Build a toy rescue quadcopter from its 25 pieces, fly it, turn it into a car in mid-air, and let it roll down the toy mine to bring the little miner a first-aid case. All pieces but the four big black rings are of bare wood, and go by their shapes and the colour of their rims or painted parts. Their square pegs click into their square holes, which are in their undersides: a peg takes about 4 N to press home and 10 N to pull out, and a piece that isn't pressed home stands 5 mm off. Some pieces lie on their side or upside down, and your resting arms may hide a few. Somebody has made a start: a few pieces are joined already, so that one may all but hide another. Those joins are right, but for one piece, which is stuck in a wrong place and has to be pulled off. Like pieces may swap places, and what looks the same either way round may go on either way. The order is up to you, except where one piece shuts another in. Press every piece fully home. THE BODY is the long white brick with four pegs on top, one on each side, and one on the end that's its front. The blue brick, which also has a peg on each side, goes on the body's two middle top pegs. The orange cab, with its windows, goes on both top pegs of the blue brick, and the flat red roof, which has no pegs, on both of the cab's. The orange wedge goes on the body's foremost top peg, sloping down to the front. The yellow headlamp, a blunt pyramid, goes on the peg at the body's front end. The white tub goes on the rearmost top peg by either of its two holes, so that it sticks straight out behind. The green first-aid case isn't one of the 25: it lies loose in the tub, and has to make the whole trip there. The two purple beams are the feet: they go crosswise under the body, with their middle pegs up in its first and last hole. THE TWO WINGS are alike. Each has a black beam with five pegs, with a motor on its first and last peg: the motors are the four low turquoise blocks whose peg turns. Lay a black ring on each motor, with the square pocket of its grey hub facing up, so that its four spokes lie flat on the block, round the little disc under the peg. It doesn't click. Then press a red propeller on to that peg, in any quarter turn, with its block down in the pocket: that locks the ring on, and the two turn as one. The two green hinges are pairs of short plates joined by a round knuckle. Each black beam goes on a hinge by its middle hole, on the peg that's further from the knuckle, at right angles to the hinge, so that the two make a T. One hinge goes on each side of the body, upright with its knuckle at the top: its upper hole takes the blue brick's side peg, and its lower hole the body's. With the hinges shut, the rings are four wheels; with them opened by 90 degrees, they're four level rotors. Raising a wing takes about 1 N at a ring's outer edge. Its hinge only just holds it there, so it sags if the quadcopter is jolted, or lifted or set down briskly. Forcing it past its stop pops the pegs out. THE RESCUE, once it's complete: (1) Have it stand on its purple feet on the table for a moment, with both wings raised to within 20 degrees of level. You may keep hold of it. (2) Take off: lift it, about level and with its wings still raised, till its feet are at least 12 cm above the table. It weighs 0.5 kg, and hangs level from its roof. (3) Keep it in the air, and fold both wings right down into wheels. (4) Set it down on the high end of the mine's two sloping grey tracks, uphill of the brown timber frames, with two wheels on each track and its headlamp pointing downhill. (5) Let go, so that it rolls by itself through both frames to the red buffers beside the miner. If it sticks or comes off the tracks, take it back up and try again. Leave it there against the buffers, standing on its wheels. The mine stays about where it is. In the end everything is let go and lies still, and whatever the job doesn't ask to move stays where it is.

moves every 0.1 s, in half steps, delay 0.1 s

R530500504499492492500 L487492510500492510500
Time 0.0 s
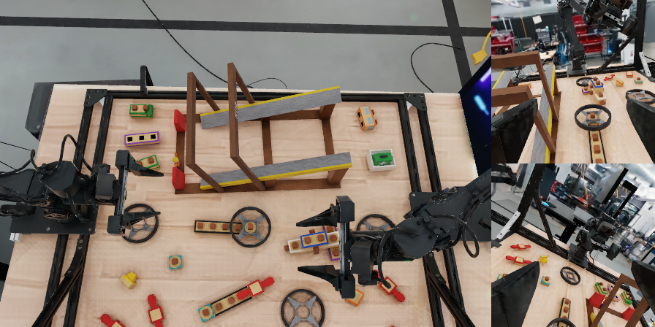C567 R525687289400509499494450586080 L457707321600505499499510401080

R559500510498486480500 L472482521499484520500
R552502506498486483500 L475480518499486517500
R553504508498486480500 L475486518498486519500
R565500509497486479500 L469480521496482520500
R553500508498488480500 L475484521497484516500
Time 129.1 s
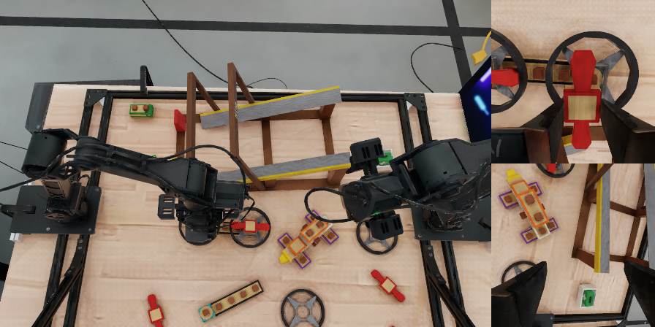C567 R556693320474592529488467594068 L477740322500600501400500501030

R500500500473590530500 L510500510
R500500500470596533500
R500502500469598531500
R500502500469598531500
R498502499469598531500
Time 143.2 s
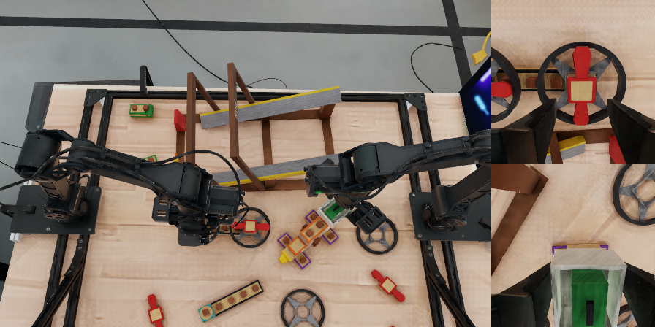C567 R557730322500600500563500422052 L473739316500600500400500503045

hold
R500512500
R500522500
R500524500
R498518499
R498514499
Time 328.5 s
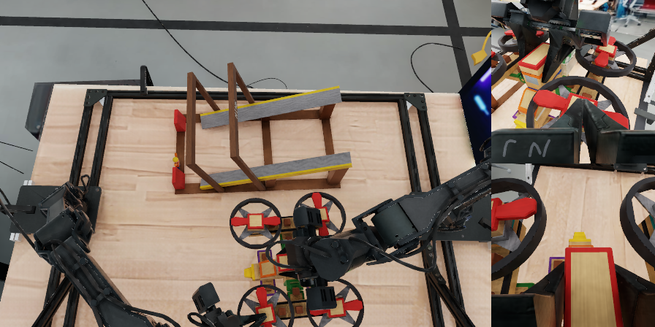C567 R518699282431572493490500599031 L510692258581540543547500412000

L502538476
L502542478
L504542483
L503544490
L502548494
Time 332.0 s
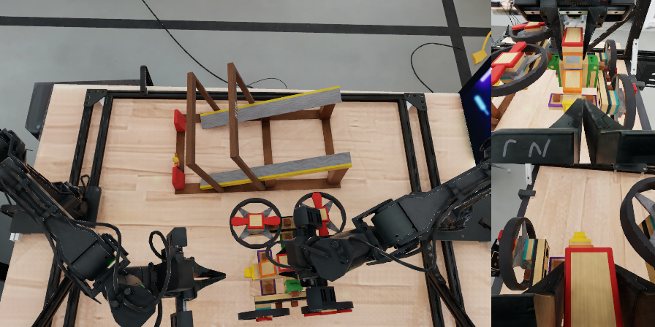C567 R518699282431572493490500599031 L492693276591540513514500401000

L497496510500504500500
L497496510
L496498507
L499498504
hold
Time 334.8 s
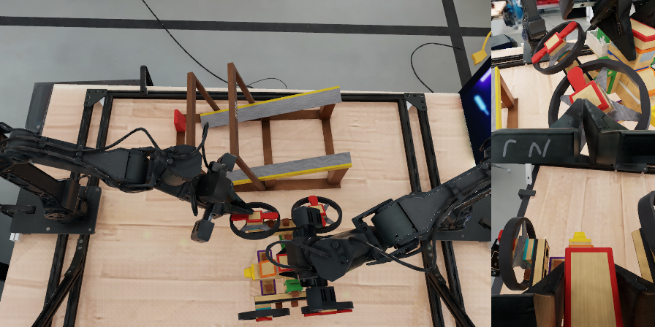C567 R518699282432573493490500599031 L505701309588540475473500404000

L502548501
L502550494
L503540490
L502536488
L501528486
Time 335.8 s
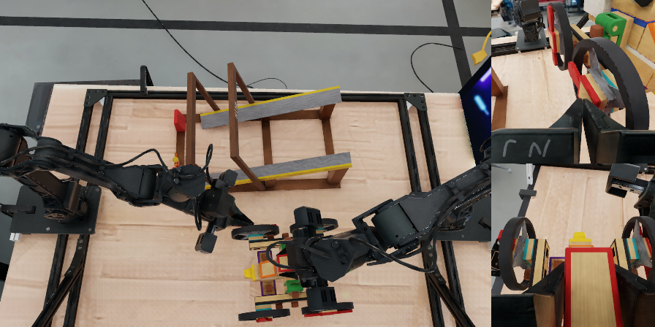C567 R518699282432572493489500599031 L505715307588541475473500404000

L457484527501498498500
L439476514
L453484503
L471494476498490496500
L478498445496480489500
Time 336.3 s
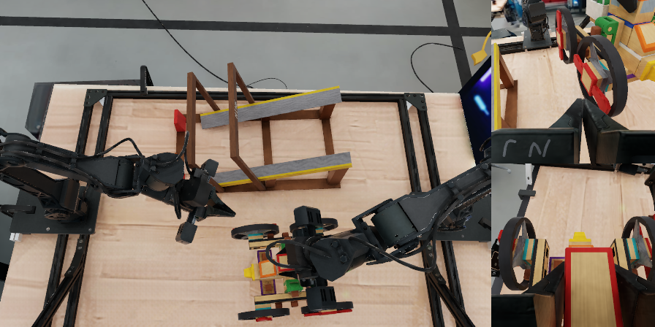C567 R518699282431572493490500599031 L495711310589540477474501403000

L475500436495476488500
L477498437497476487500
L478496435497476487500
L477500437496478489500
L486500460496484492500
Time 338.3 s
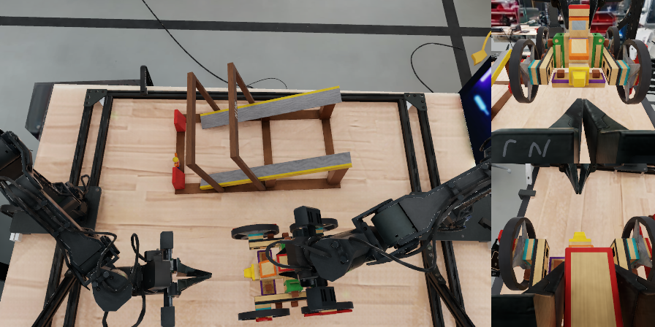C567 R518699282431572493490500599031 L485711279597520510511500401000

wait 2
R508500528500500497490 L486500527503496503528
R518500554501500493490 L471500554503490505528
R523500573502502491490 L461500566504488508521
R516502547502502494490 L473502545503492505500
R516500544499500494490 L474502544501494506500
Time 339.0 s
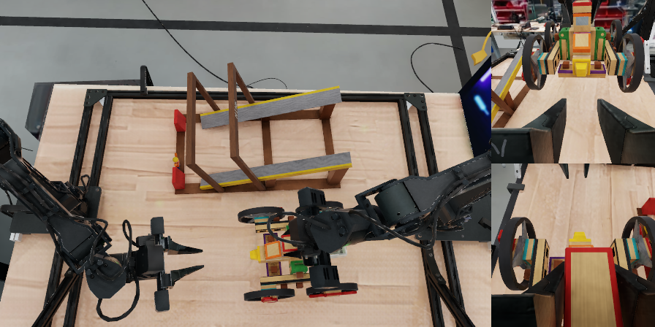C567 R521699293435575494491500600031 L479710289596524517517503401027

R518500557501500493490 L468498554501492506500
R522498570501500493490 L461500566504488508500
R517500548 L474500544501492506500
R514500546501500496490 L474500544499492504500
R518500557501502493490 L468500554501490506500
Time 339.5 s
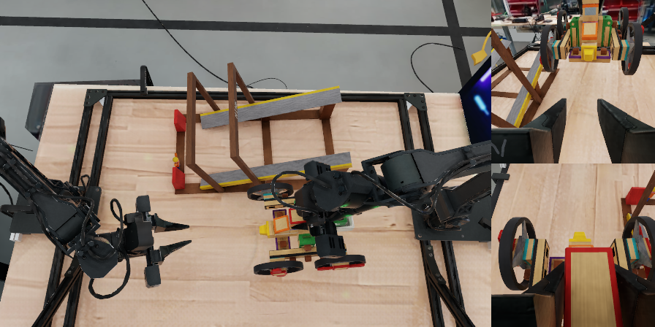C567 R525698306438578494491501600031 L472709301593528523523504403027

R521500572501502493490 L461500566499488507500
R515498548 L473500545501492506500
R509500546501500496490 L474500544499492504500
R507502555501500493490 L467500553498492506500
R508504572501502493490 L461500566496490507500
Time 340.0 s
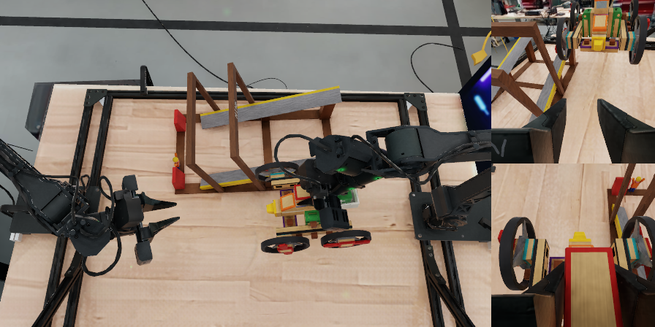C567 R529698321442581495493501600031 L464709316589533532532506405027

R506502546 L474500544499492504500
R500502547501500496490 L476500542497492503500
R495502556501500493490 L467500553497490503500
R494502573501500493490 L459500565498488506500
R496502549 L474500544499494504500
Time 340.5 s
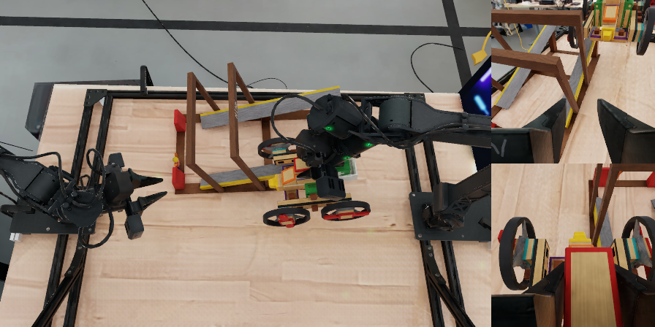C567 R529698336446584497494500600031 L455709329584537539540505408027

R496504546498500496490 L476498542497494503500
R493504556501500496490 L468498551495492503500
R491504570499502494490 L459502565495488503500
R493502549 L474498544496492502500
R495504547499500494490 L476502542497494503500
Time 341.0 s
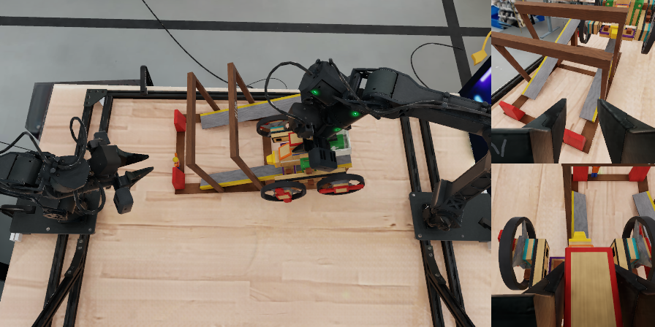C567 R527699350449586497495501600031 L447708342581540543546502411027

R493504559502500494490 L469498553496492502500
R492504569502502494490 L464496559496490502500
R495504550 L474498541497494500500
R495504537498500496490 L488498518
R495504535
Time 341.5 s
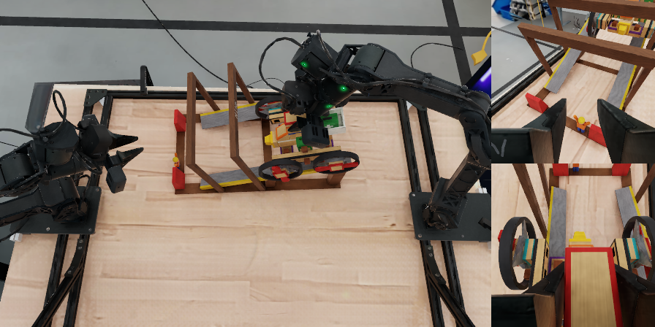C567 R525701362453588497496501600031 L441708352578542547552500414027

R496502533500500497490
R498502527
R498500522
R498502519500500497490
R499502514
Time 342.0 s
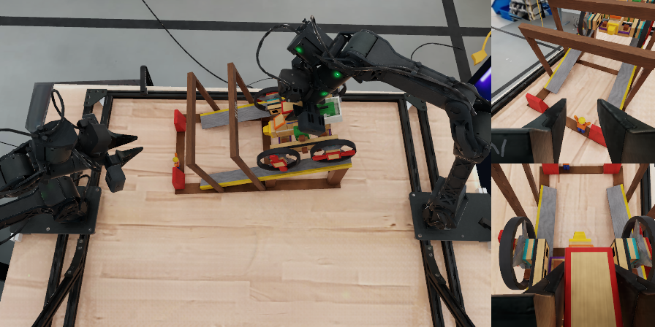C567 R524701370454589497496501600031 L441708352578542547551500414027

R498498512
R498500509
R500500510
R500502510
R500502510501500498490
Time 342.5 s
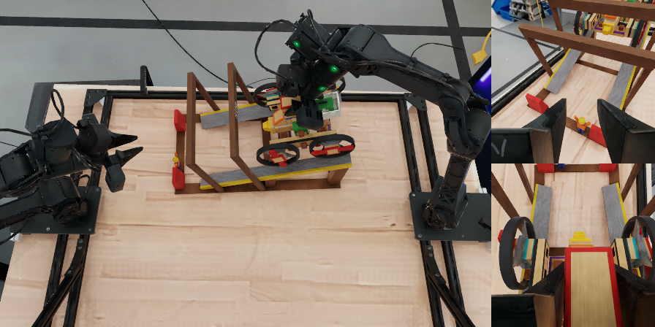C567 R524701372455589497496501600031 L441708352578542547552500414027

R499500504
hold
hold
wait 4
R504510498
R507520498
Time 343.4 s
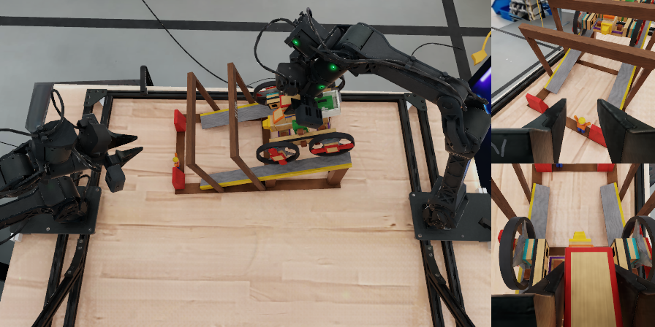C567 R524702373455589498496500600031 L441708352578542547552500414027

R507520498498498499490
R504512498
R503508500
R504510501
R503510500
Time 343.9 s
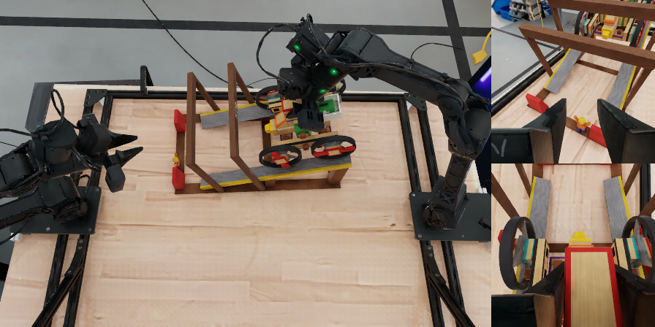C567 R525706372456590497495501600031 L441708352578542547552500414027

R503506500
R503506500
R503508500
R503508500
R502506501
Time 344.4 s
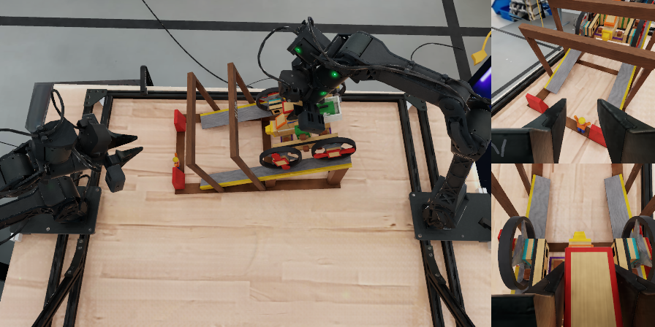C567 R526707372455589497495501600031 L441708352578542547552500414027

R501504498
R501504498
hold
R501504498
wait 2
R503504500500500500540
R501506498498500499540
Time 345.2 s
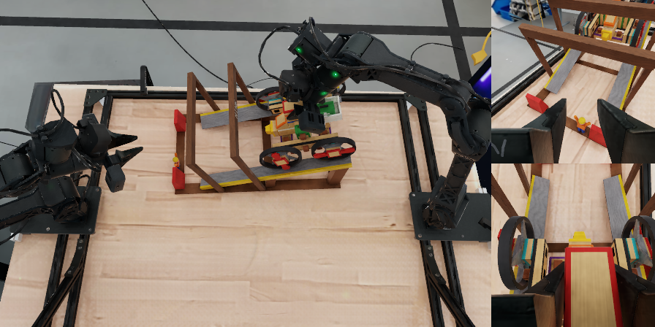C567 R526708372455589497495501600038 L441708352578542547552500414027

R500504500500500497532
R499500502500500500513
R518498491513502506500
R535496482527502514500
R543494479534502518500
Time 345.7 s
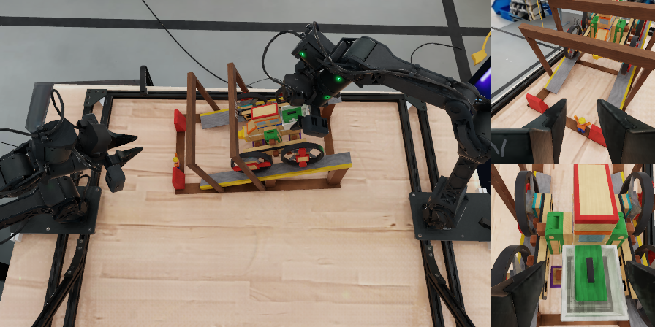C567 R530708370452588504495492600070 L441708352578542547552500414027

R544494482533502520500
R527496489520502511500
R523496491515502510500
R525492489518504512500
R527498486518504512500
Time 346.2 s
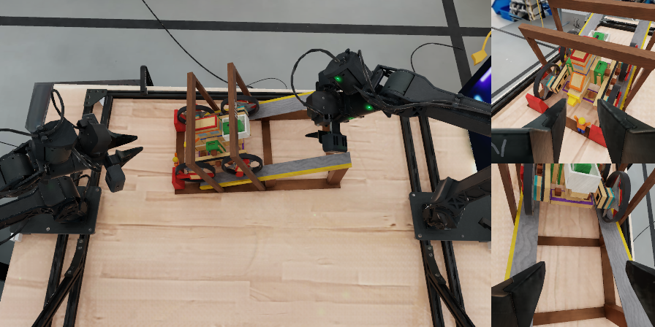C567 R538707366442579521499473596070 L441708352578542547552500414027

R515496494512502507500
R512498495508502506500
R512496495509502508500
R512498495509502508500
R511496496508502506500
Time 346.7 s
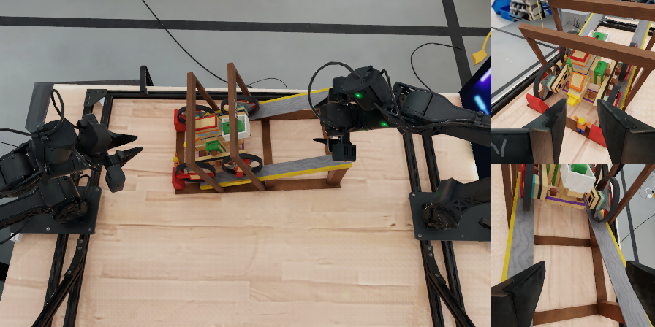C567 R542706364437572529502464593070 L441708352578542547552500414027

R511498496506502505500
R510498498506502505500
R508498496505502504500
R508496496506502505500
R504498498
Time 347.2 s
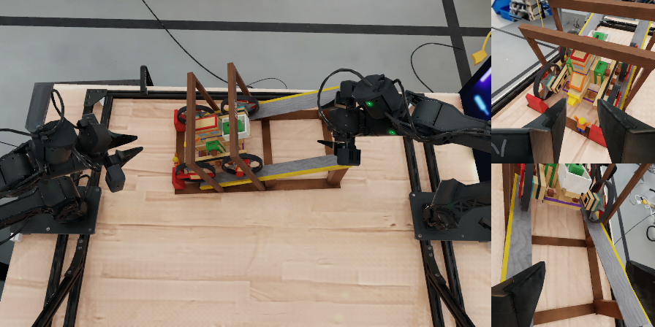C567 R544706363435568533504460591070 L441708352578542547552500414027

hold
hold
hold
hold
hold
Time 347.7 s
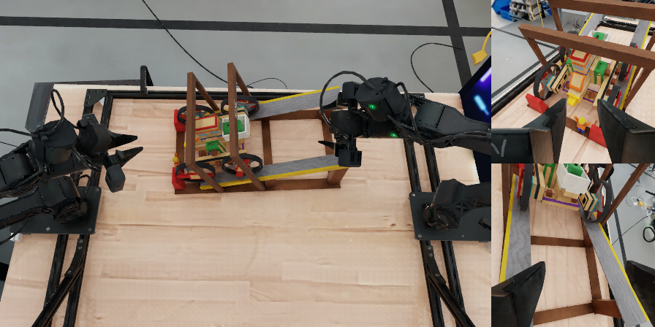C567 R544706363434567534505459591070 L441708352578542547552500414027

hold
hold
hold
hold
hold
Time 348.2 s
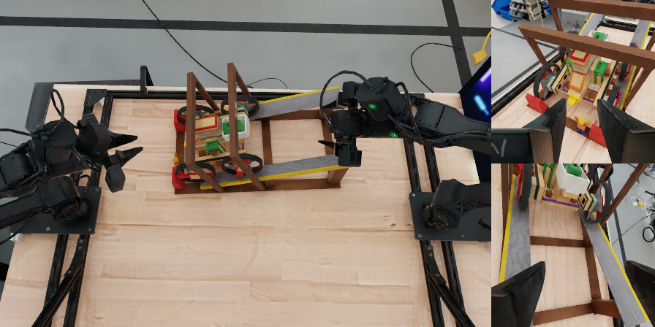C567 R544705363434567534505459591070 L441708352578542547552500414027

hold
hold
hold
hold
hold
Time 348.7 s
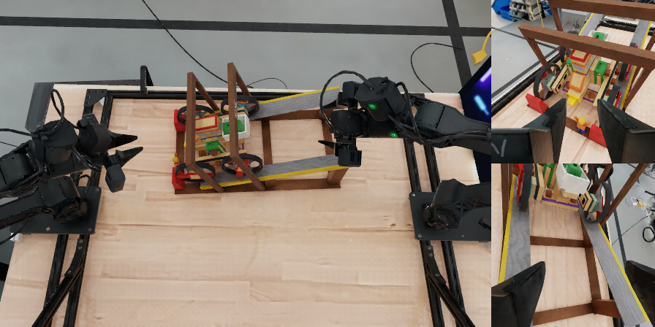C567 R544705363434567534505459591070 L441708352578542547552500414027

done
